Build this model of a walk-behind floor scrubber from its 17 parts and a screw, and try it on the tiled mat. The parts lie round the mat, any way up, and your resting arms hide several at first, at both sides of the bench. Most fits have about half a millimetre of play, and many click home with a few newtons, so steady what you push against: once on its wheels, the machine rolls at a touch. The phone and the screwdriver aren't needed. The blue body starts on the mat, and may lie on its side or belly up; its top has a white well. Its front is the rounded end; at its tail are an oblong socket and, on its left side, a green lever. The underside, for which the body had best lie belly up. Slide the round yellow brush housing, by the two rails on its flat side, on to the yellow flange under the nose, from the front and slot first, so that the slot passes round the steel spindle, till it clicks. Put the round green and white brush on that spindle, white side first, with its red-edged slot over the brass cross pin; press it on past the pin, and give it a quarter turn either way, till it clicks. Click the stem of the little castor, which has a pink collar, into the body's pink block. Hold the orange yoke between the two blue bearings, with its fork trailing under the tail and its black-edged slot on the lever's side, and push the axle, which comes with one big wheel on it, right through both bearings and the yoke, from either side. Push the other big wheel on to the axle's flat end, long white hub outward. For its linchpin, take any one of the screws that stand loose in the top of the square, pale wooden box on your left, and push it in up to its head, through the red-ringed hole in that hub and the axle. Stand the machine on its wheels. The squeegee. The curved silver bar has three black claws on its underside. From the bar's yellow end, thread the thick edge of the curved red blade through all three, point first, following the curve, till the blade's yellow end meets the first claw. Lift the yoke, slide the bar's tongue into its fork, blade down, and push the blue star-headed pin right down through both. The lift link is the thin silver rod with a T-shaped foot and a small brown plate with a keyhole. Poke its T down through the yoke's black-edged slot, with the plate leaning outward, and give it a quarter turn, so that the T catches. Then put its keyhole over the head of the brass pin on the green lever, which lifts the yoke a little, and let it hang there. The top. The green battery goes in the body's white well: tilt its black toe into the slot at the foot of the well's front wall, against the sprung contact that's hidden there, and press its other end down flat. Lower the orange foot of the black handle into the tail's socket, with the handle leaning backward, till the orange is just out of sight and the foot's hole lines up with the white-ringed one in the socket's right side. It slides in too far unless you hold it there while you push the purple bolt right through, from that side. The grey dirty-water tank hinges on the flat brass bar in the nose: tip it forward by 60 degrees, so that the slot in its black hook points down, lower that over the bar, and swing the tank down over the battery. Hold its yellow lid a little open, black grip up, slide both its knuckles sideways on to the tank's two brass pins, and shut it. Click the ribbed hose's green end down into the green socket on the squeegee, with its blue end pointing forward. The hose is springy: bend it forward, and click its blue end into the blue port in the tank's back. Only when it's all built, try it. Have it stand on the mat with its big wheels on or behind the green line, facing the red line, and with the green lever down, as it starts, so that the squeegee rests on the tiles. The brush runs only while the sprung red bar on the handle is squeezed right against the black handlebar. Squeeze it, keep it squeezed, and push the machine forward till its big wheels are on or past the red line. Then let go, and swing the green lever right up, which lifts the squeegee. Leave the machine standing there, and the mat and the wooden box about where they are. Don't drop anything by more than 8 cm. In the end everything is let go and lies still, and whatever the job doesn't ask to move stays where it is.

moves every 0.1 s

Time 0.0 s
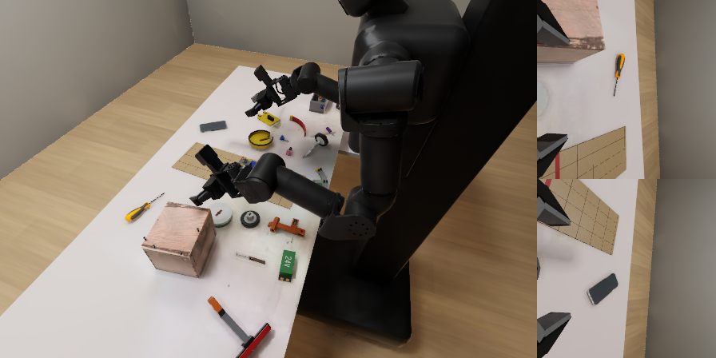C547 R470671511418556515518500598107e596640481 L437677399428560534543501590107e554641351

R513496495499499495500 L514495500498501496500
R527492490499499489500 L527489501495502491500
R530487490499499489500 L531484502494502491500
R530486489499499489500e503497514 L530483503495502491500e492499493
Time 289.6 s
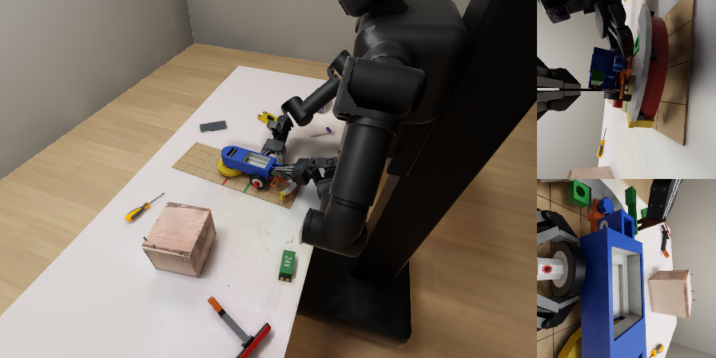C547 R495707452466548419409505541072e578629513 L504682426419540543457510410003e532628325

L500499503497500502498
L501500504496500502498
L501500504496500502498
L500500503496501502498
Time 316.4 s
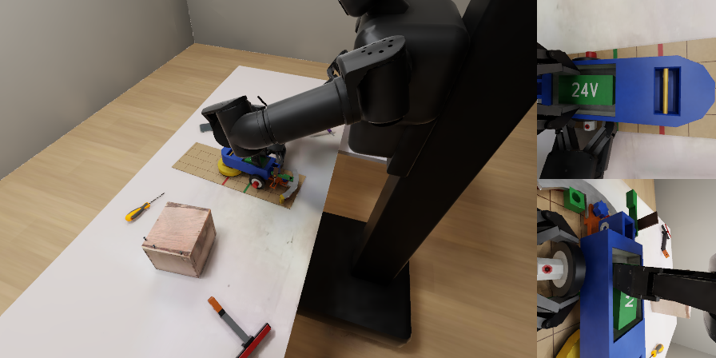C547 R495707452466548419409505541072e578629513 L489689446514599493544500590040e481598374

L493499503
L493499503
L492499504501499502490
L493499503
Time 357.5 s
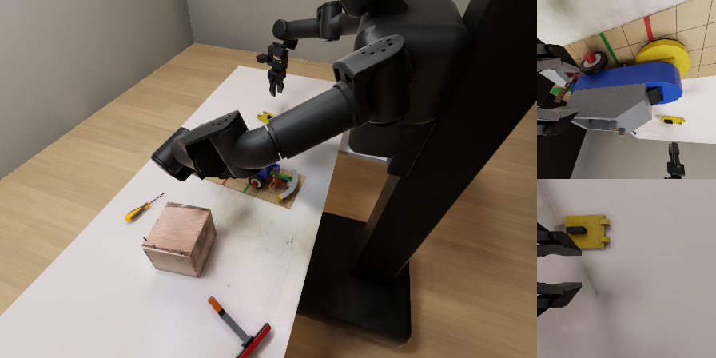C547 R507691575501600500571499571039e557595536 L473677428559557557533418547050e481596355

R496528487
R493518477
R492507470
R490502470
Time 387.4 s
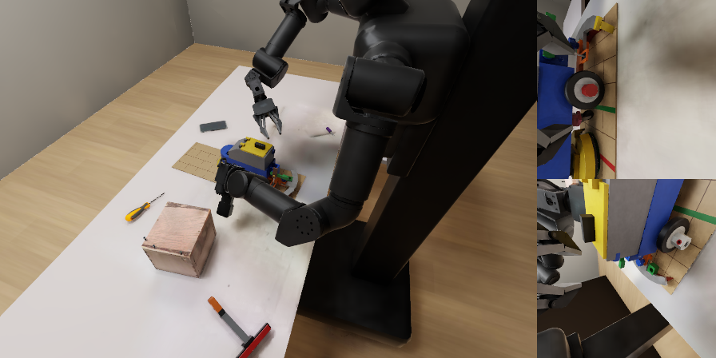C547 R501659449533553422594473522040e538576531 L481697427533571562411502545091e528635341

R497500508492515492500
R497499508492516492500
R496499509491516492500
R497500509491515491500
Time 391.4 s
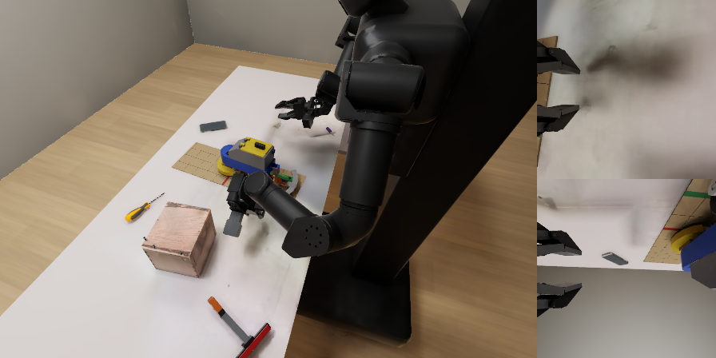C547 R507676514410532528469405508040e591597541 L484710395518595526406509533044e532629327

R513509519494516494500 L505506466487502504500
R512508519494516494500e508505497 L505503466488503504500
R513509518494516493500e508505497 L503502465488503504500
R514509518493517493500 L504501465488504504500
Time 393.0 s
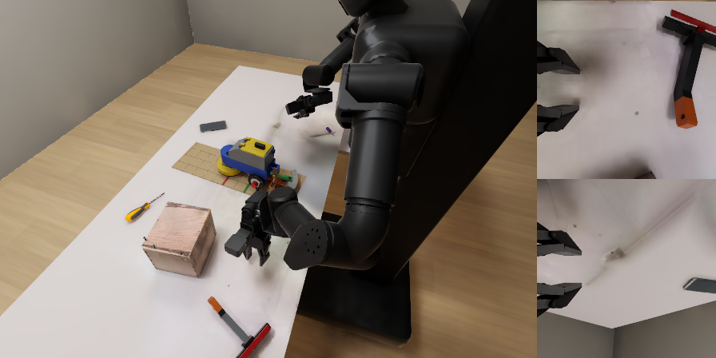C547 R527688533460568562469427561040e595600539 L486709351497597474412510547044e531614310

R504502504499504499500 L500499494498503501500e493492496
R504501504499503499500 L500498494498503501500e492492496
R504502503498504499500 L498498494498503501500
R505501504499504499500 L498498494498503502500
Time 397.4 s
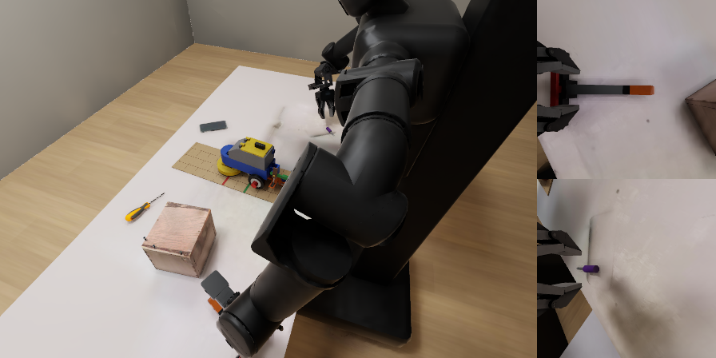C547 R570700538518587453593500536040e602593540 L479698297485598514569500573044e519566296

hold
R503512493 L497514502
R506525486500501500500 L495528504
R506526485 L495528505
R505521488 L494521504
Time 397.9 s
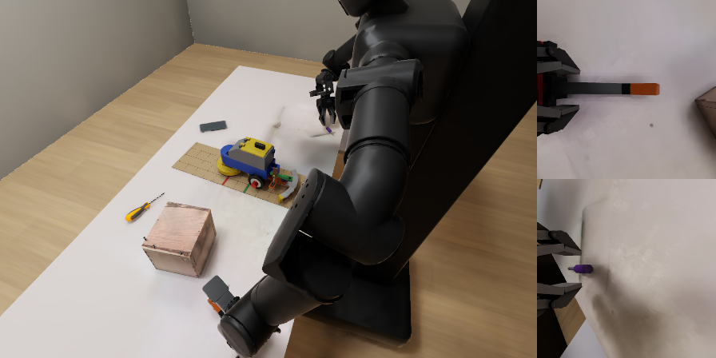C547 R572708533518586453593500536040e602598538 L478708298486598514569499573044e522575296

R503517492 L494517503
R503515492 L495516503
R502508496 L496509502
R500502499 L497502501
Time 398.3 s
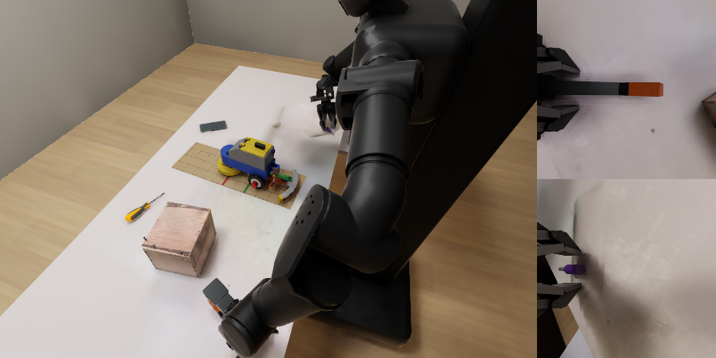C547 R573713530518586453594500535040e602601536 L477713299486598514568499573044e524582296

R500500501500500500460 L497499500499500501460
R500500501500500500460 L498499500499500501460
R500501501500500500473 L499499500500500500470
R500501500500500500486 L499500500500500500483
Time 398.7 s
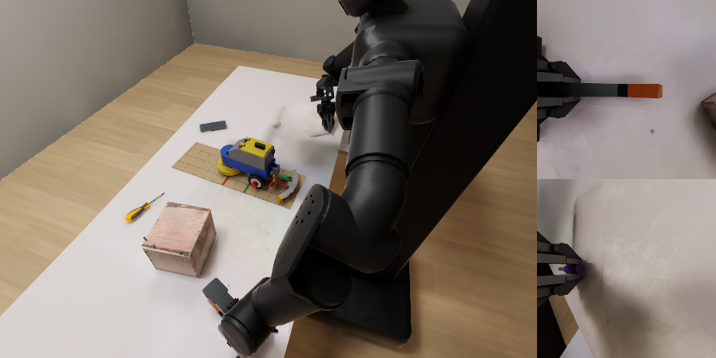C547 R573713530517586453594500535015e602601536 L477713299486598514568500573018e523582296

R500500500500500500486 L499500500500500500483
R500500500501500500486 L499500500500500500483
R500494501 L499493500
R500488501 L499487500
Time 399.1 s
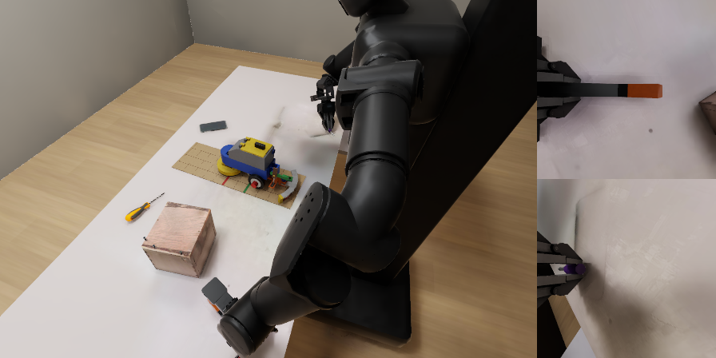C547 R573711530517587453594500535015e603599537 L477711299486598514568500573018e523580296

R501475502 L499475499
R501465501 L501465500
R503477501 L501477499
R503493500 L503494499
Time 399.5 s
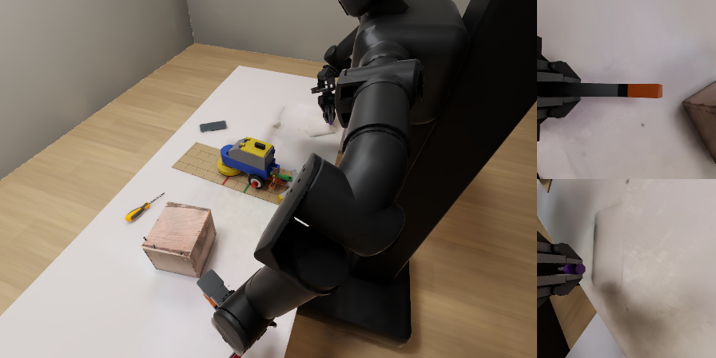C547 R573702531517587453594500535015e605589541 L476701299485598513568500573018e520569296

R502500499 L503501500
R500500500
hold
R495498492499501504490 L500485500
R490497484499502509490 L500470500
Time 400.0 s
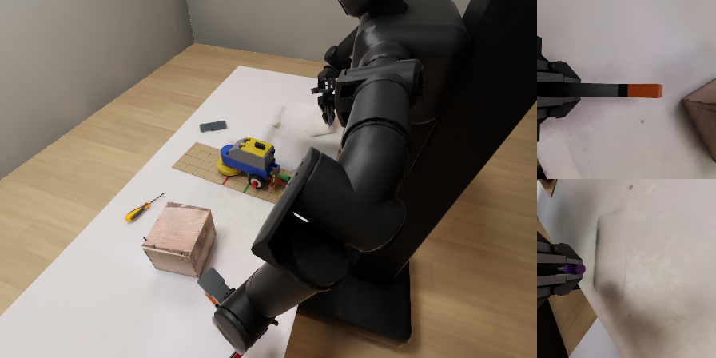C547 R570702528512587452594505533015e605587542 L476697299485598514568500573018e519565297

R492497482499502510490 L500464498
R498498488499501505490 L502477500
R497498487499500505490 L501476500
R490497484499502509490 L500469501
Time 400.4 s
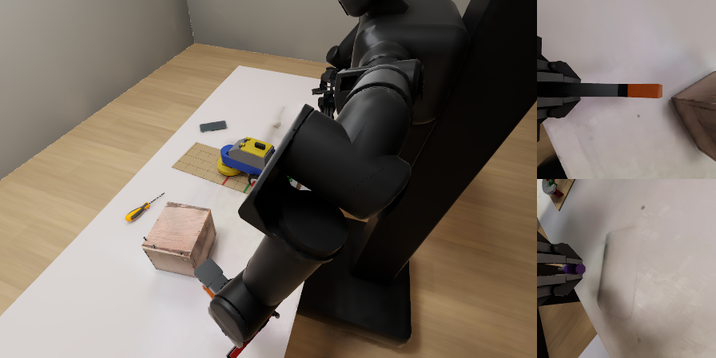C547 R567701522499587451594518530015e606582543 L477686299486598514568500573018e516552299

R491496481499502510490 L498463499
R497498487500500505490 L500476500
R498498486499500505490 L501476500
R492498484499502509490 L501469501
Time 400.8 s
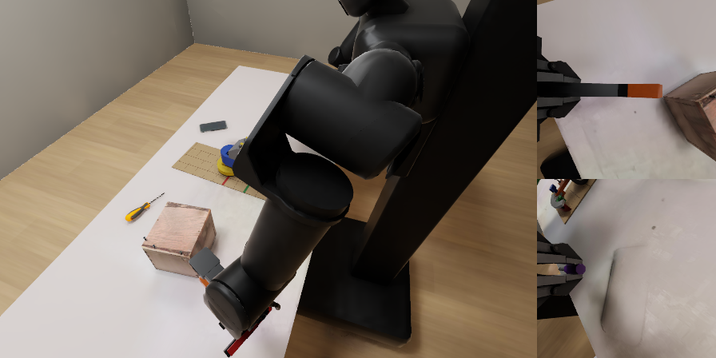C547 R563700516487586450592529527015e605578544 L477674299486598514568500573018e516541303

R493497481499502509490 L498463499
R497498486499501506490 L500476500
R496498486499501506490 L500476501
R492498484499502509490 L501468502
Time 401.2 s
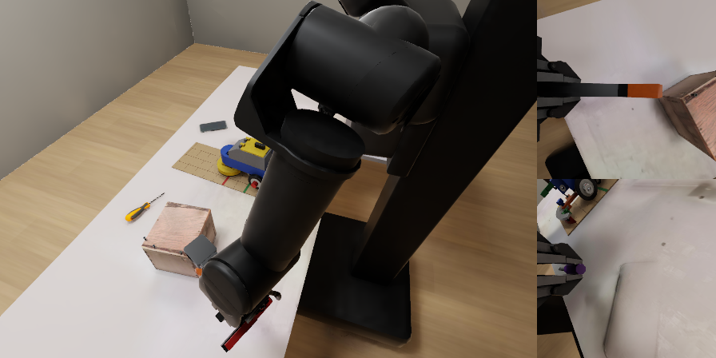C547 R559699510475583449588541523015e605575544 L477662299486598514568499573018e518531307

R492497480499501510490 L499462500
R496498486499501506490 L500476500e512482506
R494497483499502507490 L503478507503498499490e513485505
R488496478499503512490 L507473515506496496490
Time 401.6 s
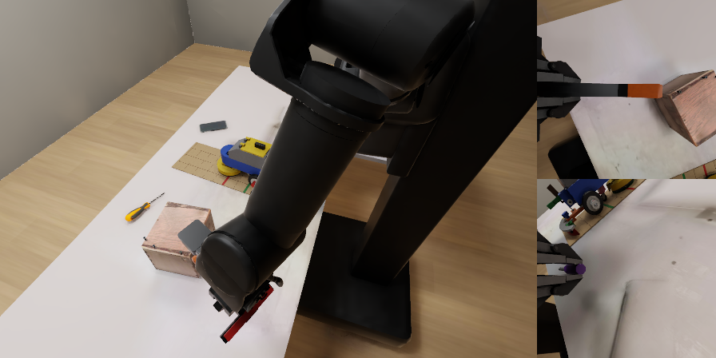C547 R554698504462578450582553520015e605576544 L478650301488598517567496575018e522522311

R493496478498502509490 L505477511504496497490
R491497476498502510490 L508490518507495495490
R484496472498503515490 L514497529511492492490
R484495466497504516490 L515498533512491491490
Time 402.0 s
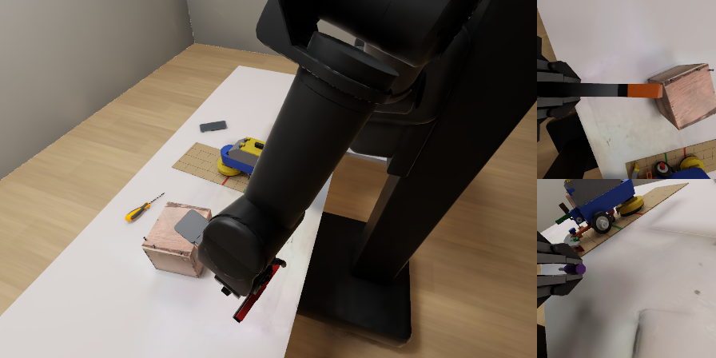C547 R549696494446568450571568515015e609581542 L483646311495596528557480579018e523519314

R485495467497504516490 L515499533512491491490
R484495467497504516490 L514500532512491491490
R484495468497505516490 L516500533513491490490e503505494
R483494468497505516490 L515500533513491490490e503507493
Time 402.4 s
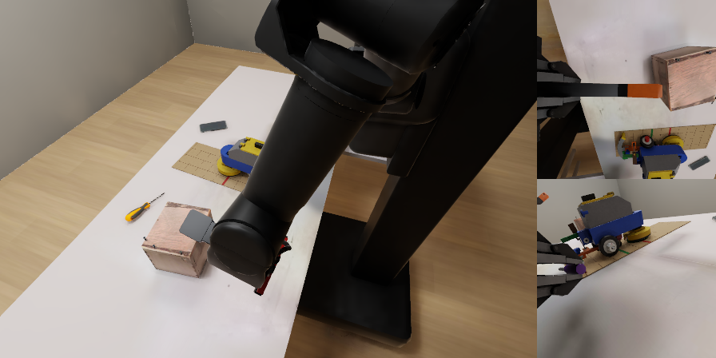C547 R541694481428550452553584509015e616592535 L489646324503589545541458581018e523520313

R484496469497505516490 L512499534513491491490
R483496470498505517490 L513499534512491491490
R483496471498505516490 L514500534512491491490
R482495471497504516490 L514500534513492490490
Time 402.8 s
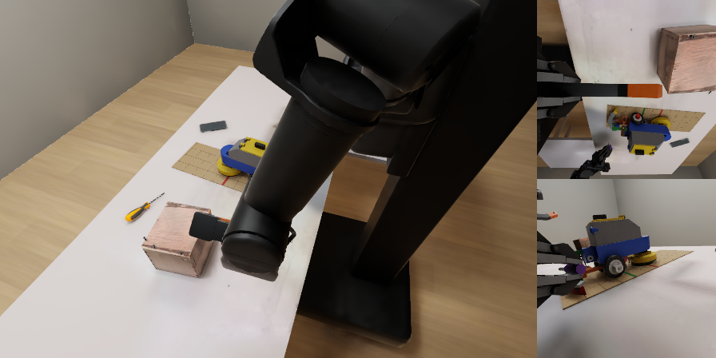C547 R534691468415529456531595503015e622606523 L494645338507578562523439576018e522523310

R482496471498504517490e509534462 L514500534513492490490
R482496471498505516490e506534459 L513500534513491490490
R482496472498506516490 L514500534513491490490
R481496471498505517490 L513500533513491490490
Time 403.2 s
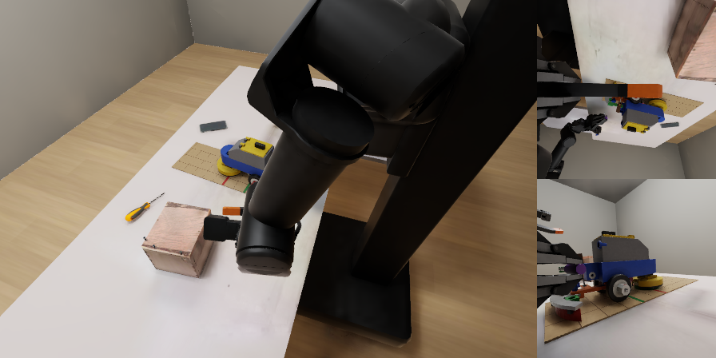C547 R527689456408505461506600498015e624619508 L499645352508564576504423564018e521529307

R481496470498504516490 L512499534514491489490e501521487
R489498483499502509490 L511499534514491489490e501523487
R496500495 L509499533514490490490
L510499533514490490490
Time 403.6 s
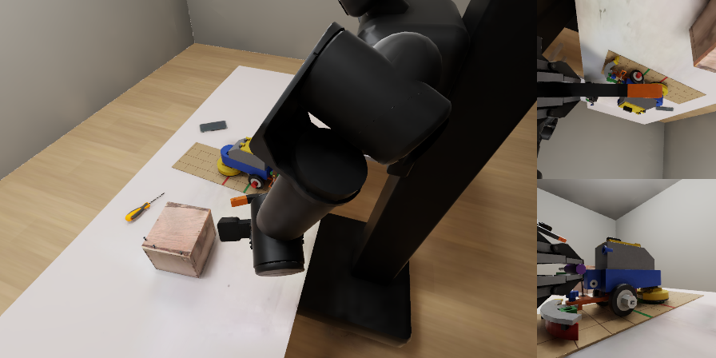C547 R523688450407495464496600497015e621626499 L503645366504546589483413546018e520538302

L512499533513491490490
L511499532513491490490
L510499531514490489490
L508500530514490489490
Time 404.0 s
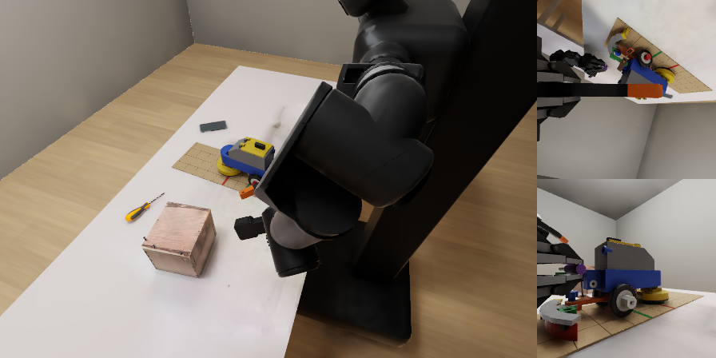C547 R523688450407495464495600497015e621626499 L506644379496528596464410525018e520550298

L507500530514490490490
L506499529514490490490
L506499528513490489490
L506499528513490490490
